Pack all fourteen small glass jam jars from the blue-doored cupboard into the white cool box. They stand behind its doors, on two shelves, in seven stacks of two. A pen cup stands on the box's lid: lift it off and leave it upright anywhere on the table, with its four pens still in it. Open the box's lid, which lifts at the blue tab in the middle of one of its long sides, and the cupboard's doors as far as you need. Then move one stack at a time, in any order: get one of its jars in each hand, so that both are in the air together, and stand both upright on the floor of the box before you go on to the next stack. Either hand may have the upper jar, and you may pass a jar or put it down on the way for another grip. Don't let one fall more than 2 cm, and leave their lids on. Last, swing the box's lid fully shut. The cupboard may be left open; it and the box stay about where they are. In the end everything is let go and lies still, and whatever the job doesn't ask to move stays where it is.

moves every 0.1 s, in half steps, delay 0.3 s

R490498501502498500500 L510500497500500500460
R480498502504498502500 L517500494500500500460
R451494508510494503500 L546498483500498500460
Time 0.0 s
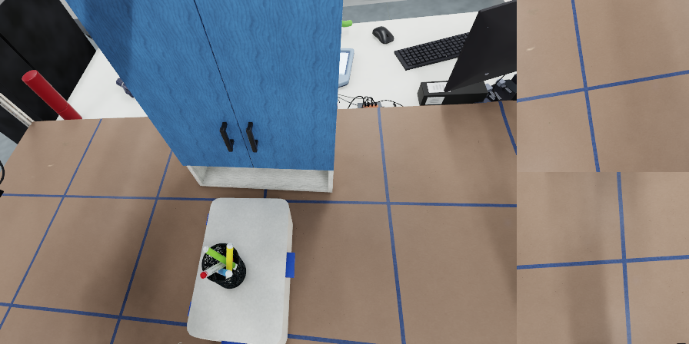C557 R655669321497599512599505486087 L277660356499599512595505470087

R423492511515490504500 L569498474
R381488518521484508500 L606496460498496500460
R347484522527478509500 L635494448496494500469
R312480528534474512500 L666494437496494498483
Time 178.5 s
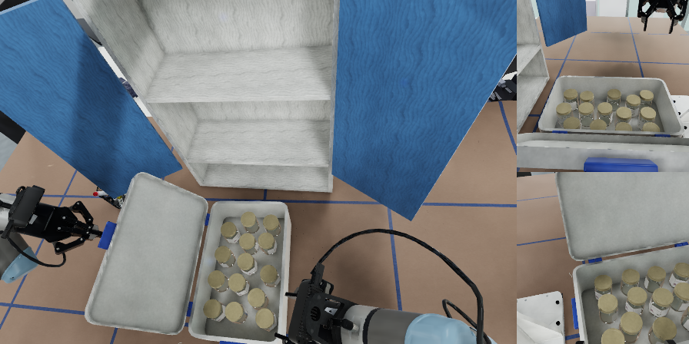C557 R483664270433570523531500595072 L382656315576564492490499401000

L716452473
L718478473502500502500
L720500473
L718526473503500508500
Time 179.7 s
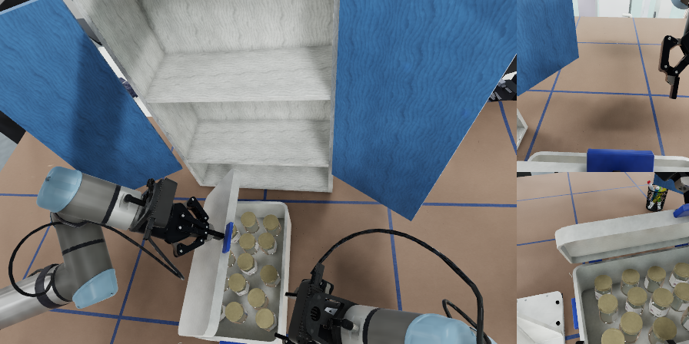C557 R483664270433570523531500595072 L456654308569572493490500400000

L595670485501502528500
L569646488501502522500
L549624490502500518500
L533598492502500514500
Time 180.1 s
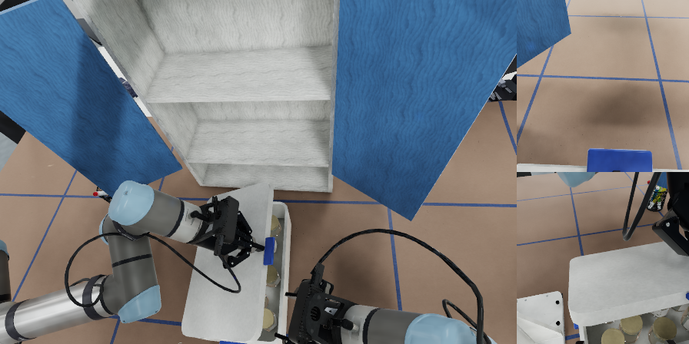C557 R483664270433570523531500595072 L474674306560580494490500400000

L524576495501500512500
L516558496501500508500
L512546497501500506500
L508532497
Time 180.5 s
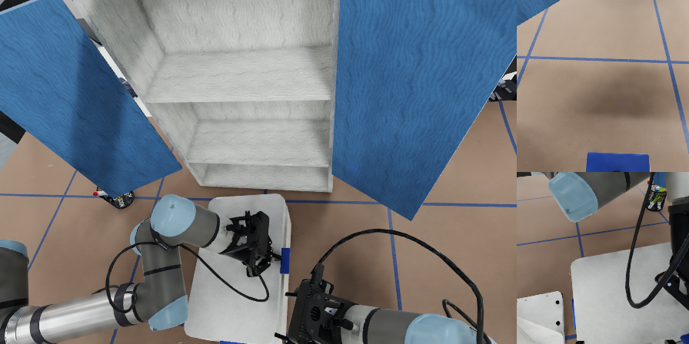C557 R483664270433570523531500595072 L480690305553585495490500401000

L506520497
L504510498
L504504498
L502502498
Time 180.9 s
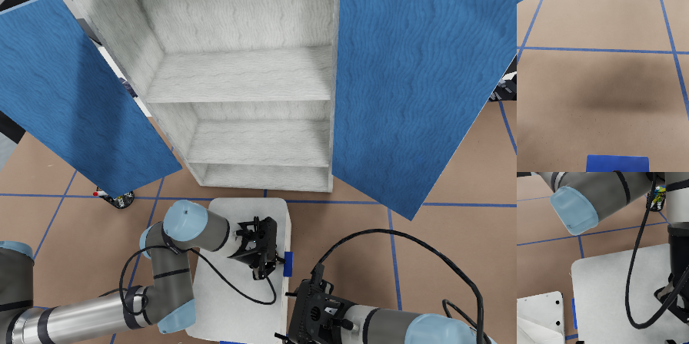C557 R483664270433570523531500595072 L482696305550586495490500401000

hold
hold
hold
hold
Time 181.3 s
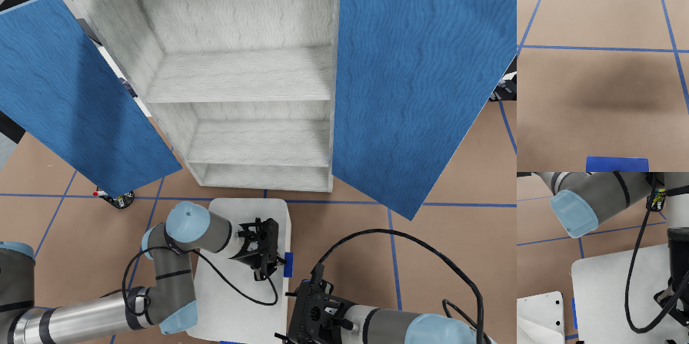C557 R483664270433570523531500595072 L482697305550586495490500401000

L498490498
L496482498
L492456499
L488432501
L476398505500500502540
L467372508500500502540
L455352507500500502540
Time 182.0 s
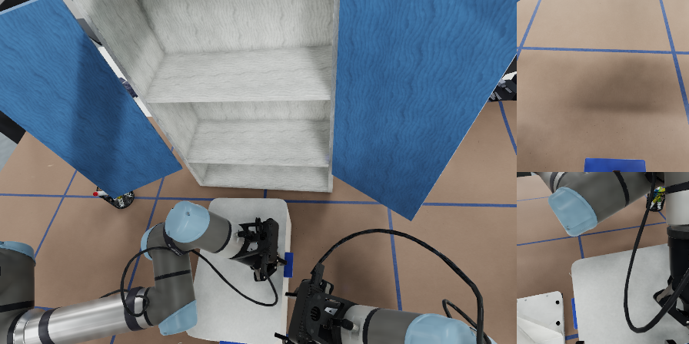C557 R483664270433570523531500595072 L482695304550586495490500401000

L445340508500500500540
L445352508500500500540
L447366508500500500540
L457396507500500500533
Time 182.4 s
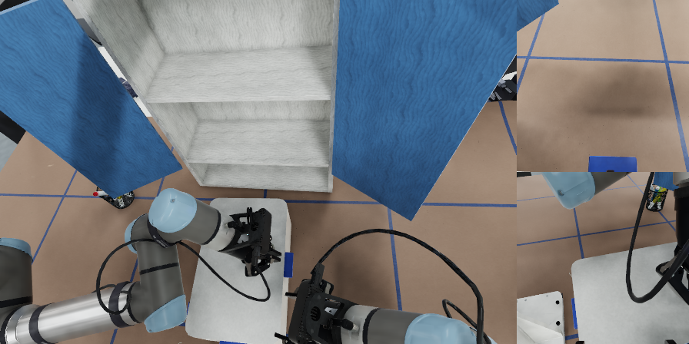C557 R483664270433570523531500595072 L479681305550587495489500401018

L464422506500500500532
L474448505500498500524
L482470504500498500511
L488482503
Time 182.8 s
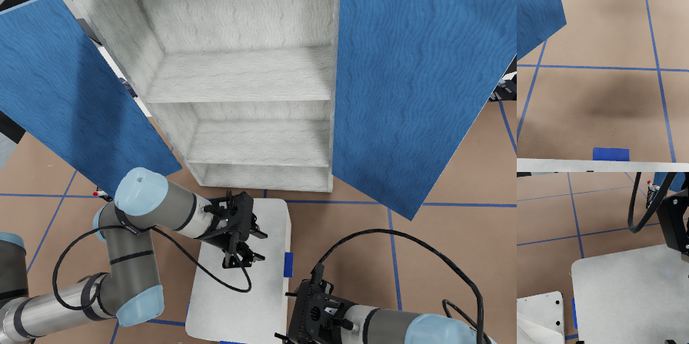C557 R483664270433570523531500595072 L474665305550587495489500401054

L492492503
L494496503
L496496502
L496498502
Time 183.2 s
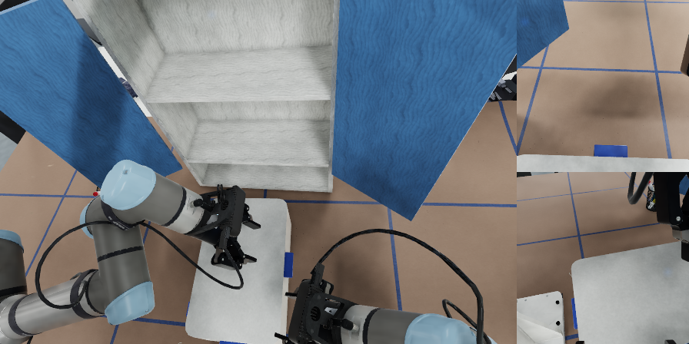C557 R483664270433570523531500595072 L472660305550587495490500401072

hold
hold
hold
hold
